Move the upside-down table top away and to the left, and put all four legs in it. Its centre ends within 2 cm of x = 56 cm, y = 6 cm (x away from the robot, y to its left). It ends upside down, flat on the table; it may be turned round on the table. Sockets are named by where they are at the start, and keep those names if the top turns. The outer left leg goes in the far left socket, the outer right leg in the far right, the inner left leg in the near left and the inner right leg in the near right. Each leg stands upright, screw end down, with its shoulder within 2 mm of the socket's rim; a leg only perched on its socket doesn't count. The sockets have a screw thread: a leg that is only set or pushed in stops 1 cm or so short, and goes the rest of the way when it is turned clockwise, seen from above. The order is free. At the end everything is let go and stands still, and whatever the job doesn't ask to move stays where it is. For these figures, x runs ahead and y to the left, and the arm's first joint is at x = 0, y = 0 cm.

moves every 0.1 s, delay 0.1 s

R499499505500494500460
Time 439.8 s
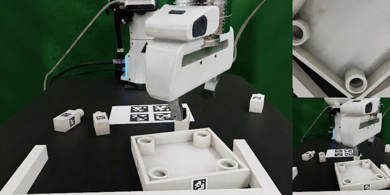C519 R515542359499600505562497578080e500418448

R497498510499489500460
R495497519499482499469
R493494525498477499488
R491491532497474499500
R489489536497472499500
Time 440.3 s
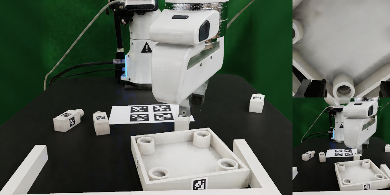C519 R515543364499600506545495589035e500416450

R488488538496472499500
R488488539496472499500
R491489529496479500500
R492491527497481500500
R493492524497482500500
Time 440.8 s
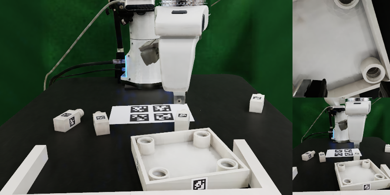C519 R512542375499600504517496598035e498412457

R493493523497483500500
R494493518497487500500
R494494516496487500500
R495495513496487500500
R495496513497486499500
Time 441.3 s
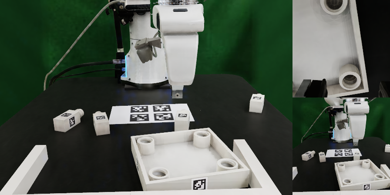C519 R510542381500600503500497600035e498410461

R495496512497486499500
R496495509497489500500
R496497507497490500500
R497499507497490500500
R497498505497492500500
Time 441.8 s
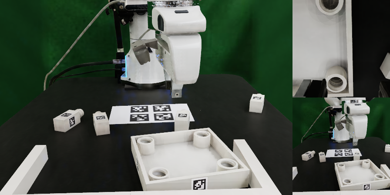C519 R510543384500600502486498599035e497409462

R497497503497495500500
R498496502497497500500
R498495501498497500500
R498495501498498500500
R498495501
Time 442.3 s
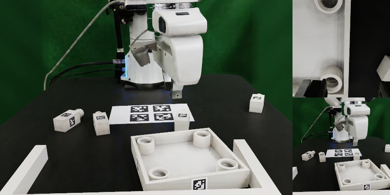C519 R509544385500600502483498598035e497409462

R498495501
R498496501
R499497501
hold
hold
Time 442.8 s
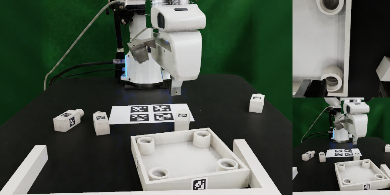C519 R509542385500600500482500598035e497408464

hold
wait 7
R499513499
R498524499
R498538499
R498547499
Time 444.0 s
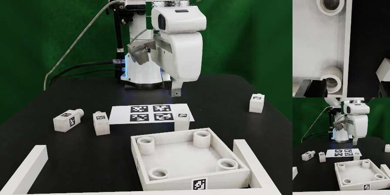C519 R509545385500600499480501598035e497410461

R499543498
R500540497
R501535494
R502530492
R502525491
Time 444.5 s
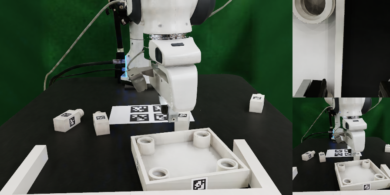C519 R508558387501600500481500598035e495415452

R501522492
R501519492
R500517492
R500516492
R500514493
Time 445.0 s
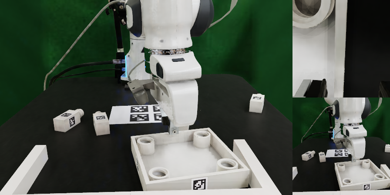C519 R508564387501600500481500598035e495419447

R500514493
R500515493
R500513493
R500511494
R499509494
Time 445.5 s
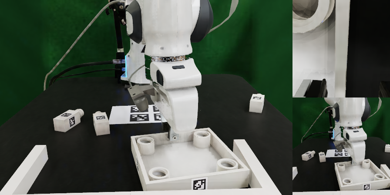C519 R508566386501600500481500598035e495421445

R499507494
R499506494
R499505494
R500505495
R500504496
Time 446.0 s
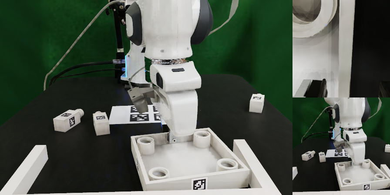C519 R508567385500600500482500598035e495422444

R500503498
hold
hold
hold
R500498501
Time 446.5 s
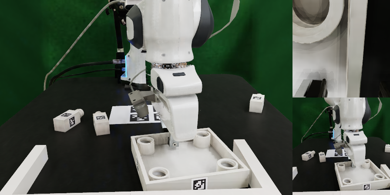C519 R508569385500600500482500598035e496423442

R500498501
R500498501
R500498501
R500498501
R500498501
R500498501
R500498501500501500466
R500498501500501500466
R500498501500501500481
R500498501500500500495
R500498501500500500494
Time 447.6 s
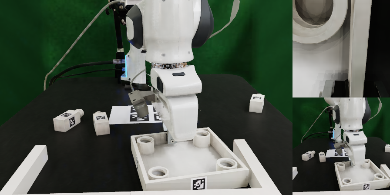C519 R508568385500600500483500598007e496423442

R500498501500500500494
R501498500500506500494
R502498499500512500494
R507498496500514500494
R511498495500514500494
R513498493500512500494
R512498492500510500494
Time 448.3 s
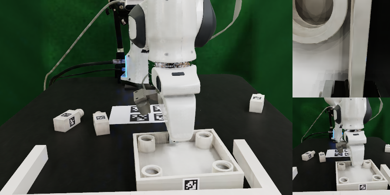C519 R511568384500600500496500600007e497423442

R509499491500507500494
R506500489501505500494
R503500490501503500494
R502501490
R502503492
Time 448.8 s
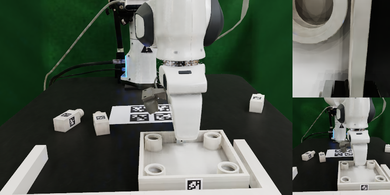C519 R513567382500600499501501600007e499423442

R503505493
R503506494
R503506494
R502506494
R501506494
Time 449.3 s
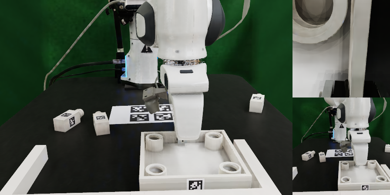C519 R514567381500600499501501600007e499423442

R501506495
R501507495
R501506496
R501506497
R500504498
R499502499
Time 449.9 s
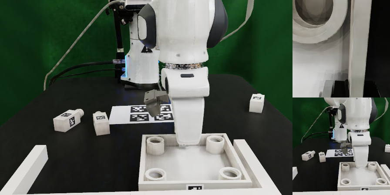C519 R514569380500600500503500600007e500424441

hold
hold
hold
hold
hold
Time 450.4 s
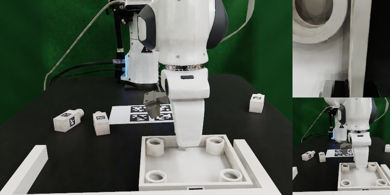C519 R514569380500600500502500600007e500424441

R500500502500500500516
R500500502500500500516
R500500501500500500512
hold
hold
hold
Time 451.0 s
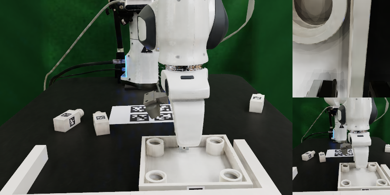C519 R514569380500600500502500600022e500423442

hold
R500489501
R500479501
R500464501
R500451502
R500457503500524500540
R499468506500547500540
R500482508500566500540
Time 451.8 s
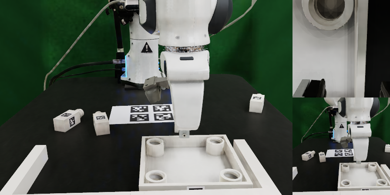C519 R513558378500600500520500598056e501419446

R501491509500575500524
R507494513503559502491
R512493516506541502483
R521491523510529503491
R526489527512526503500
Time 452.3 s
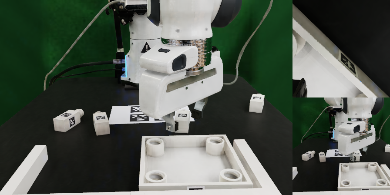C519 R517558382500600506577496564061e506417450

R531487530514525503500
R534487532515525503500
R535487532515525503500
R536488531516525503500
R537489531516525503500
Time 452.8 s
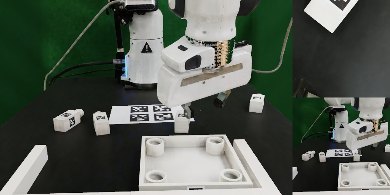C519 R529556395501597526592489537061e510415453

R538489531516524503500
R538490531516524503500
R538490531516524504500
R538491530516525504500
R538492530516525504500
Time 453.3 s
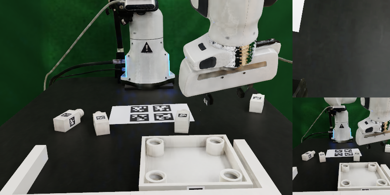C519 R543554408509589544599487507061e513415454

R538493530516525504500
R537494530517524504500
R526496520512517504500
R524498518511516504500
R522500517511516504500
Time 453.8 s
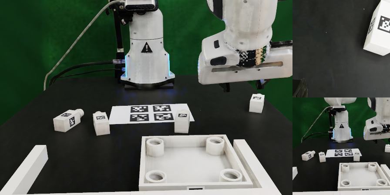C519 R555552418519581556598490481061e515415455

R522501517511516503500
R517501513509512503500
R514502512508510503500
R513501510507509503500
R512501510507509503500
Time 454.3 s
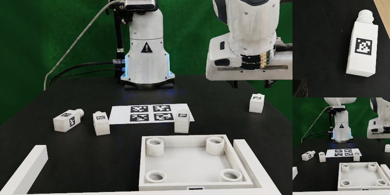C519 R561552423526575560594494467061e516416454

R511501509506509503500
R510501508506508503500
R509502508506507503500
R508503508505507503500
R508504508505506503500
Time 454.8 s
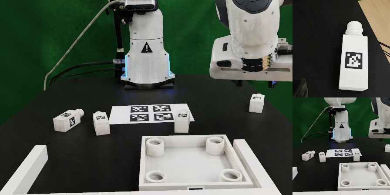C519 R565553426530572562591496460061e517417453

R505503506504505503500
R503502504503504503500
R502501502502503502500
R502500502502503502500
R502500501502503502500
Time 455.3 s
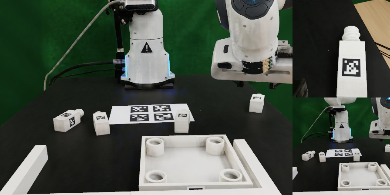C519 R566554427531571563590498457061e518417453

R501500501502502502500
hold
hold
hold
hold
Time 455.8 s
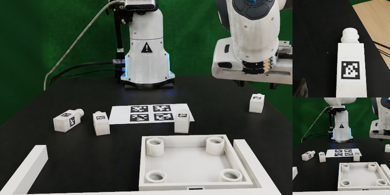C519 R566554428531571563590500456061e518417452

hold
hold
hold
hold
hold
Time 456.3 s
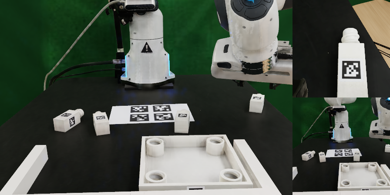C519 R566554428532570564590500456061e518418451

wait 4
R502510504
R506519507500501500500
R508526510
R509529509
R509528508498502500500
R508522505498503499500
R507518503497503499500
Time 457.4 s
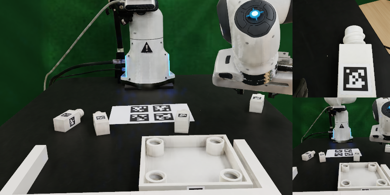C519 R568562432530569565590503456061e520422447

R507515502497502498500
R506513502497502498500
R506512503497502499500
R505510502497502499500
R505510502497502499500
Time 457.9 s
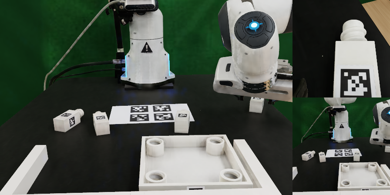C519 R569566433531569565589502455061e521425445

R505511502497502499500
R505509501497502499500
R504508501497501499500
R504506500497501499500
R503504499496501499500
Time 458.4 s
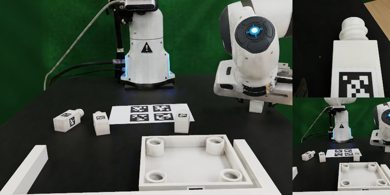C519 R569567434531569566589503455061e522426444

R503504499496502499500
R503503499496502499500
R502503501497501499500
R499502502
R497501503
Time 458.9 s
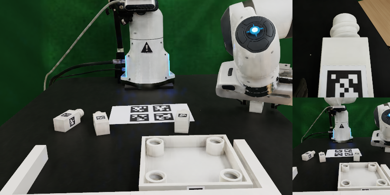C519 R571568433532570563589500454061e522426444

R496500502
R496499501
R497498500
R498498500
R499498500
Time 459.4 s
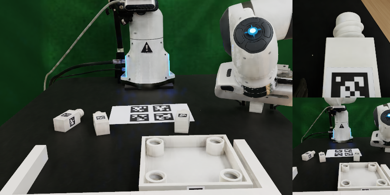C519 R570569434532571563589500454061e523426444

R500498500
R500497500
R500497500500500500460
R500497500500500500460
R500498500500500500460
R500498500500500500471
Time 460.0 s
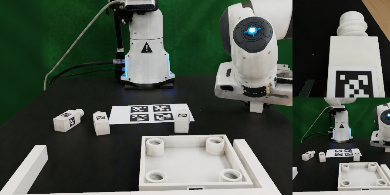C519 R570569433532571563589500454030e522426444

R500499501501500500471
R500499501501500500471
R500494500
R499488499
R497480494498496497490
R494473490495492494490
R491470484492487490490
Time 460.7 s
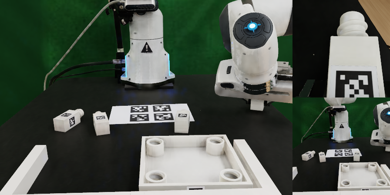C519 R570565432533572562590497456030e521424446

R486470480489483488490
R482473476488480487490
R479476474488479487490
R479479473488479487490
R479481472488479486490
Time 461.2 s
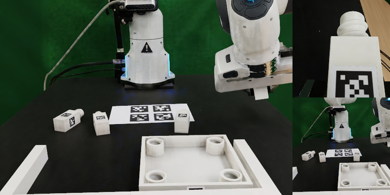C519 R566556423533576556594475478030e517418452

R480483470488479486490
R480485469487478486490
R481486467487478486490
R482487465487478486490
R483488464488478486490
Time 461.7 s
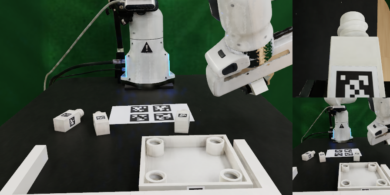C519 R560550413534580549590457507030e512415454

R483489463488478486490
R482490463488478486490
R482491463488478486490
R482492462488478486490
R483493462487478486490
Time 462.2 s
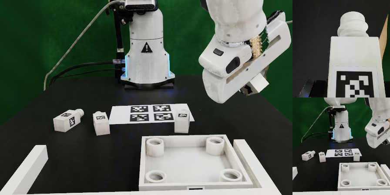C519 R554546401538582544575446537030e508415453

R483494462487478486490
R483496462488478486490
R484497461488478486490
R484499460488478486490
R485501459488478486490
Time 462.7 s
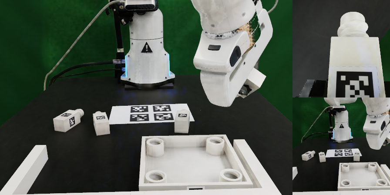C519 R547542389542582538553444563030e504415452

R485503459488478486490
R485504459488477486490
R485505458488477485490
R485505458488477485490
R484506457488478485490
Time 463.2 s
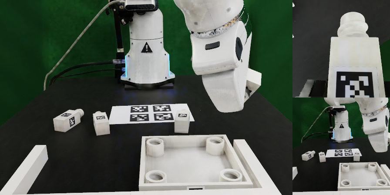C519 R542540377547581534525451583030e500419447

R484507457488478485490
R483508457488478485490
R483509457488478485490
R483509456488478485490
R483511456488478484490
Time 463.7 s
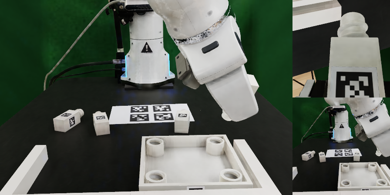C519 R536539365553578533495465593030e495424441

R483512456488478484490
R487512466492484488490
R488514468493485489490
R489515471493486490490
R489514472493486490490
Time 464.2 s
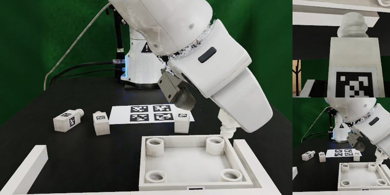C519 R531541356558574534472480594030e490432435

R490513476495489493490
R491514479495490493490
R492514482494490492490
R492514483494489492490
R491514484495489492490
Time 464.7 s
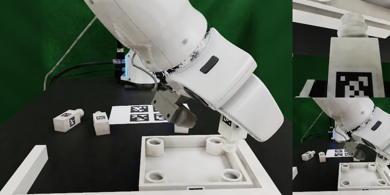C519 R530543351560572534460490591030e488437431

R491512486496492494490
R492513487496492494490
R493515489496492494490
R493514491497493495490
R493512491498495496490
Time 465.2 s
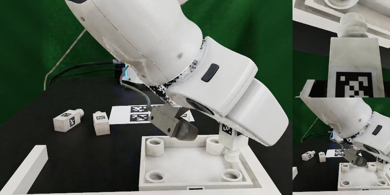C519 R529546349561571535452498587030e486441429

R493509492500497497490
R494507492500498498490
R494506493
R494506493
R494506494
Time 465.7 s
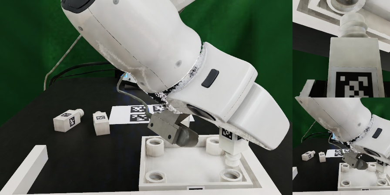C519 R529547348562570536450500586030e485443428

R496505495
R498503496
R501501498
R502499500
R502498501
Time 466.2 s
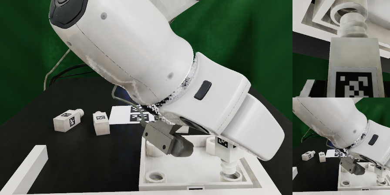C519 R528548347563569536449500586030e483446427

R501498502
R500499502
R499499502
R499499502
R499499502
R499499502
R499499502
R500500500
R501501498
R501502498
R500503498
R500504498
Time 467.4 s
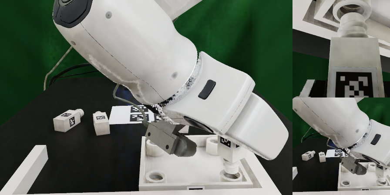C519 R528548347563569537449500586030e483446427

R499505498
R499505498
R499506498
R500507498
R500508498
R500509498
R500510497
R501511498
R502512499
R502513499
R501514498
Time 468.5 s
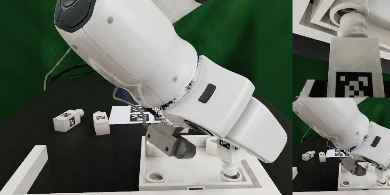C519 R528550347562569537449500586030e483447426

R501514498
R500514497
R500514496
R500513496
R501512495
